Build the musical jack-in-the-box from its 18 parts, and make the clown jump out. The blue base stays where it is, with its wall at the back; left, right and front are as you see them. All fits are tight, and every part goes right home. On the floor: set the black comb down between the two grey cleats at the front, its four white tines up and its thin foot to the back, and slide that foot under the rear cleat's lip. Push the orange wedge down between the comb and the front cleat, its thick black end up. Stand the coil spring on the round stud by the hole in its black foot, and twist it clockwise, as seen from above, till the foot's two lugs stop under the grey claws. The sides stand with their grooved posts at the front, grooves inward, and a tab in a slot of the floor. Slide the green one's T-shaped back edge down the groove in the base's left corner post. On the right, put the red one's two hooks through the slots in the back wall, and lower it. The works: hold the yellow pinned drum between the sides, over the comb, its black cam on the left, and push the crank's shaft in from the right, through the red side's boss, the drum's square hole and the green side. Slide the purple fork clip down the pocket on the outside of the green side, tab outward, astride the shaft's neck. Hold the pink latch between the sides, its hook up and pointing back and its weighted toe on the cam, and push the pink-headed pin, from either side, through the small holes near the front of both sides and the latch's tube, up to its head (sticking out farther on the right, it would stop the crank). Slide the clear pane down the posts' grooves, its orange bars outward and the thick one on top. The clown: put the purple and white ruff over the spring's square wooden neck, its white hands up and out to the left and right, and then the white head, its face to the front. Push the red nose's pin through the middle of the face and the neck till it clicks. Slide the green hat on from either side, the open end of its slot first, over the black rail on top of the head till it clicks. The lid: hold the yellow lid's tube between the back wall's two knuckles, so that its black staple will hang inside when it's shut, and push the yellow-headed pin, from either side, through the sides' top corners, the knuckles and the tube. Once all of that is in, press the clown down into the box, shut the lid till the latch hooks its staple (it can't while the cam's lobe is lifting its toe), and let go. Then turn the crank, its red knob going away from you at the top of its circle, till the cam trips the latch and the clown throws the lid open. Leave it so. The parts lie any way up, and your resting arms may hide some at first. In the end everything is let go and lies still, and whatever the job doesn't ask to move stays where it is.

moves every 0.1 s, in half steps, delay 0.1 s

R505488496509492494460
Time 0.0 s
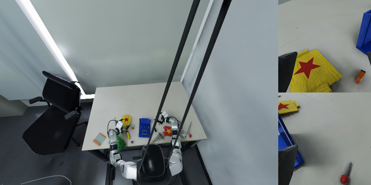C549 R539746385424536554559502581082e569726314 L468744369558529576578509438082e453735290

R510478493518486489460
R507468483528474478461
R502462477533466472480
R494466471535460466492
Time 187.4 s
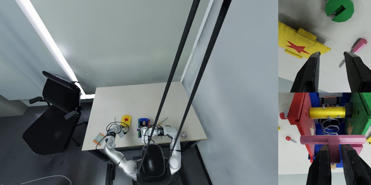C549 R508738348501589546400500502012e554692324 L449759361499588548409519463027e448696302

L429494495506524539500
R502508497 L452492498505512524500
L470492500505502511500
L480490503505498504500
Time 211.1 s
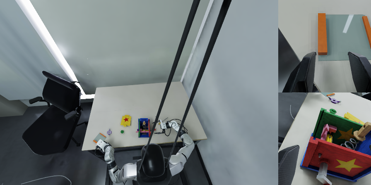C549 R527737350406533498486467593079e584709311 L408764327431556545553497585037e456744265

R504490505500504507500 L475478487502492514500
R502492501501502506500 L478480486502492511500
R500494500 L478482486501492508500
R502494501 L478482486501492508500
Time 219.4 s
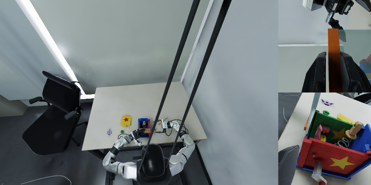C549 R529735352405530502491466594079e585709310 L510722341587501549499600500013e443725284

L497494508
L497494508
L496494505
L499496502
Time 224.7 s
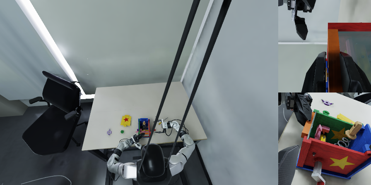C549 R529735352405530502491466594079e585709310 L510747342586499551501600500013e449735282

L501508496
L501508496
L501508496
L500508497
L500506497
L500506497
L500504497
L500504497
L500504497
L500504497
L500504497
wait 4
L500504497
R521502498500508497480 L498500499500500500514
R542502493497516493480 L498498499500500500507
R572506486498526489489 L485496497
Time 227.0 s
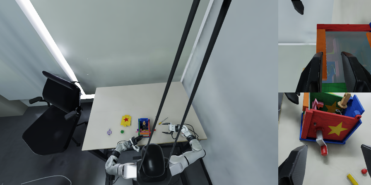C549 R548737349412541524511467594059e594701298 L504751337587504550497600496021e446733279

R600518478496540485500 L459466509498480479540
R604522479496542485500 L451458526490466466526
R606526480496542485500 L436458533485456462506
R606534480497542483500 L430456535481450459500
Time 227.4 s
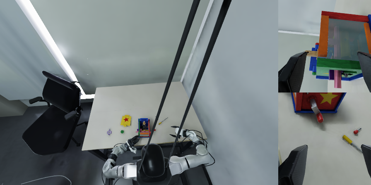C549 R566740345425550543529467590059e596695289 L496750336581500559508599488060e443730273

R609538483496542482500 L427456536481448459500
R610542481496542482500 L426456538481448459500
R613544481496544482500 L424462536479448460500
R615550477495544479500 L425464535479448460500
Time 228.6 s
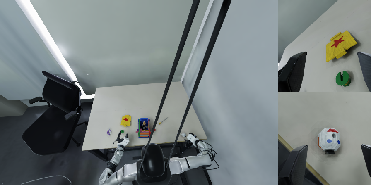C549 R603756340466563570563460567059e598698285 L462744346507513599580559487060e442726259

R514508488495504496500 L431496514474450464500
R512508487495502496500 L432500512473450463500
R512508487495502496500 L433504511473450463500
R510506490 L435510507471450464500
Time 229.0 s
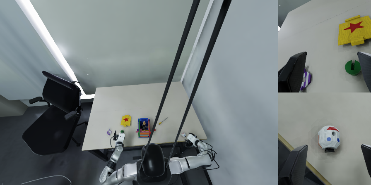C549 R604757339467564570563460566059e598698285 L451744348484530594592538504060e442728263

R506502495 L435516505469450465500
R505502496 L436522500467450464500
L438522500467452464500
L442526498468452462500
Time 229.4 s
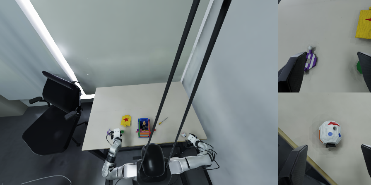C549 R605757338469565569563460566059e598698285 L442746350467550580594520526060e444730273

L445526497468452462500e518504567
L450530498468452462500e518498567
L452534498468454462500
L452534498470454463500
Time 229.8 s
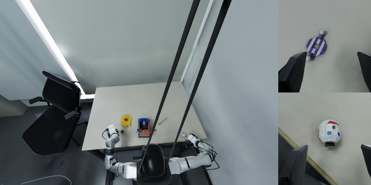C549 R605757338469565569563460566059e598698285 L433751351461571558586506550060e446730284

L458538499469456460500
L471532499475466470500
L482526497481476479500
L490514497488486489500
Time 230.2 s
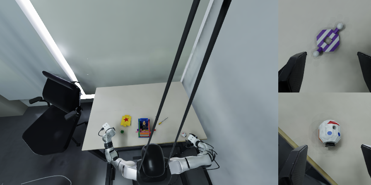C549 R605757338468565569563460566059e598699285 L426756351465586537572499570060e447725294

L493506503493490493500
L496498505495496496500
L501494506
L503490507e507500510
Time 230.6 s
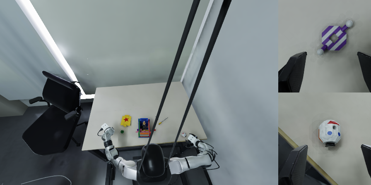C549 R605757338468565569563460566059e598699285 L425759350468590529567500575060e448723296

L503488507
L501488506
L501488506
L502490504
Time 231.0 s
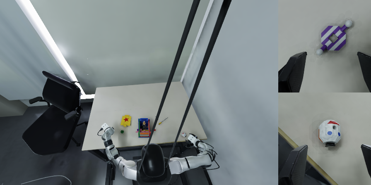C549 R605757338468565569563460566059e598699285 L425759350468590529567500574060e449723297

L502492504
L502496504
hold
hold
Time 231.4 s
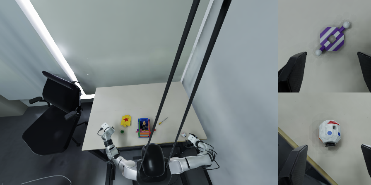C549 R605757338468565569563460566059e598699285 L425758351468590530567500574060e449723297

hold
hold
R495512511504500495486 L496518505501500498493
R490524520509498491486 L490536510503500500493
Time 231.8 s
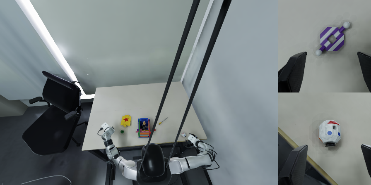C549 R605757339469565570563460566056e598699285 L425758351468590530568499574058e449723297

R487534525511496488493 L485548514
R490534525511496485500 L481552513
R490528527507498490500 L480546510
R492524529502498494500 L481540509
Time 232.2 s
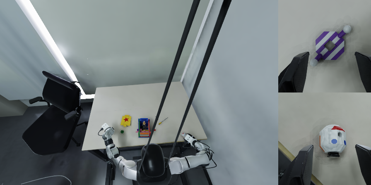C549 R602763343471562573560453564046e597704287 L423765354469589532568497574054e449723298

R495518524 L486532505
R496512519 L489528502
R499504512 L491518499
R500498507 L493508500
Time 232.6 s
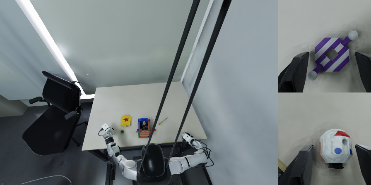C549 R601767346472563573559452565046e597707289 L422770355468590531567498574054e451721301

R499496504503500500475 L496502499499500502473
R496496505503500500475 L497502498499500502473
R498496503503500500487 L498502499499500502485
R496498502500498500486 L498502499499500502486
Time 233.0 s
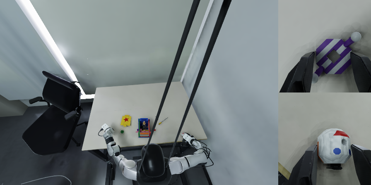C549 R601767346472562573559452564036e597707289 L421771355468590531567498574041e451720301

R499496504501498498486 L497502498499500502486
R500498503 L498502499499500502486
R500490503 L500494497
R500482503 L500486497
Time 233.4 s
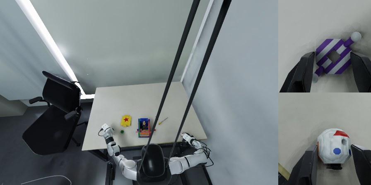C549 R601767347472562573559451565036e597707289 L421771355467589531567499574041e451720301

R497472500 L502472501
R497468500 L500460503
R496460499 L500452503
R493458500 L504446505
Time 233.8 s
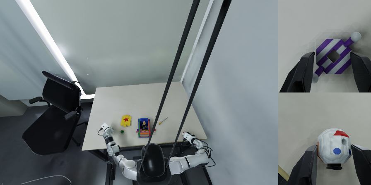C549 R602761347473562573558450564036e597703288 L421767354466589529567501574041e450719301

R493472500 L504462505
R491492499 L502480504
R496502499 L500492503
L500492503
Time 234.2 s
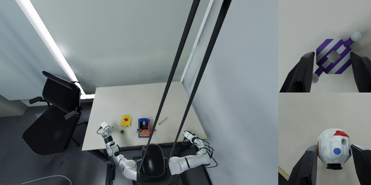C549 R601757347472562573559451564036e597698287 L421762355467589530568501574041e450718301

L500494503
L500494503
L500494503
L500496503
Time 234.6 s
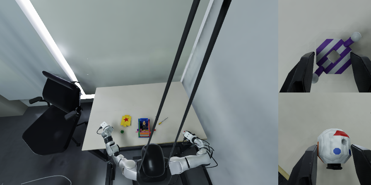C549 R601757347472562573558451565036e597698287 L421762355467589530567500574041e450718301

hold
hold
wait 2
R486490502503492492490 L518488506500510500490
R475480504507482483490 L536476511500520500490
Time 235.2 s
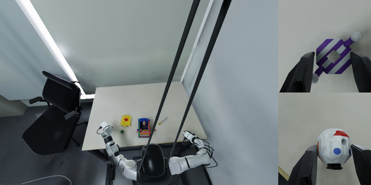C549 R601756347472562573558450564036e597698287 L421761355467589531568499573041e450717302

R452470505514468468490 L568456522500536500490
R441462506518458459490 L590450526498546499490
R429462505517452453490 L605444529500554497490
R426464506518450451490 L606444528500554497490
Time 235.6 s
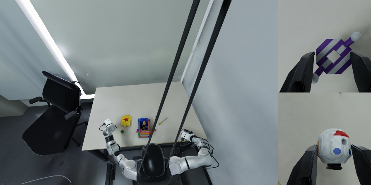C549 R594750349470560574536435568036e596692285 L432753359474589537582499558041e451717303

R428466507519450450490 L607448523498556499490
R429466510521450451490 L610452523498556499490
R430466511521452451490 L612458520497558500490
R429466513524450450490 L611462517496558499490e521450522
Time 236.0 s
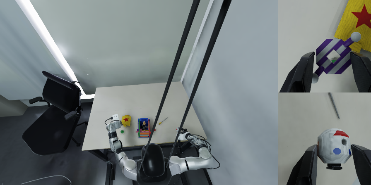C549 R582743350466561571496423564036e595687283 L450742364488589545596498528041e455712308

R431466514524450450490 L615470512494560501490
R432470512525450449490 L615478509494560501490
R432470512525452449490 L615486505493560503490
R431470514525452449490 L611488504495560504490
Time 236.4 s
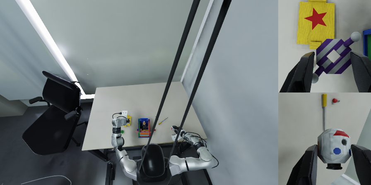C549 R571738351463562569458423547036e595686282 L471734367507589546600497492041e460703312

R429470515525450449490 L613494501495560504490
R429472515526450450490 L610500501496558505490
R431474514526450450490 L614508496498558503490
R431474514526450450490 L610512496499558504490
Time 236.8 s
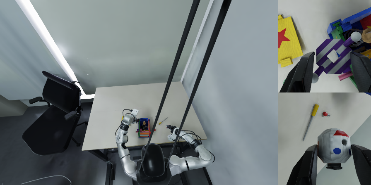C549 R559735353461565566427435521036e595687286 L492732367523589538590496456041e468695315

R431474514526450450490 L584512497500544503490
R432476515528450451490 L558510498500532503490
R435478515529452450490 L530506502502516501490
R437478516529452450490 L523504502502512501490
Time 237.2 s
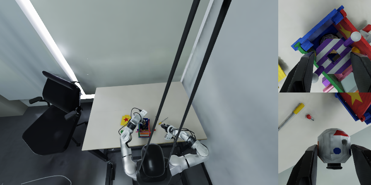C549 R547732355460567562410457489036e594690293 L507734366531590530574496433041e475693317

R438478517529454450490 L515500503503506500490
R440480518528454451490 L506498505
R448486514523460458490 L503496507
R462488515521470464490 L501496506e504488498
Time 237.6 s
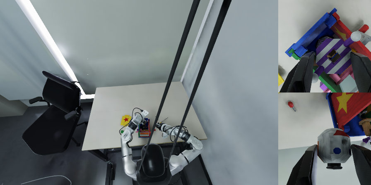C549 R535730356460570560411486457036e589692303 L509735366533590529572496430041e476693317

R483492510514484478490 L501496506e502488497
R493492507510492490490 L503498502
R498490506507498497490
R495488506507498500490
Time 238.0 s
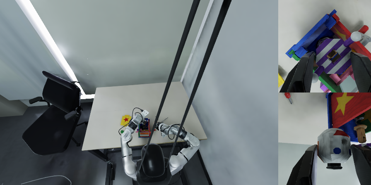C549 R532731357463572559414498448036e586692308 L509734366533590529571497430041e476692317

R494488505507498500490
R494488505507498500490
R493490503506498499490
R494492501
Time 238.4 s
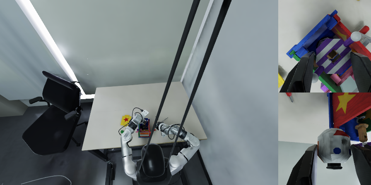C549 R532730358463571560414499448036e586692308 L509735366533590530572497430041e476692317

R496494502
hold
hold
hold
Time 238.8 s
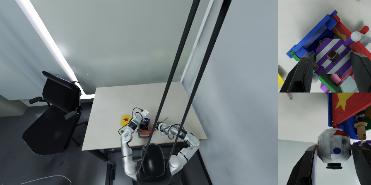C549 R532729358463570561415500448036e586692308 L509734366533590530572497430041e476692317

hold
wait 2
L502502501500498500508
L502504501
L503506502
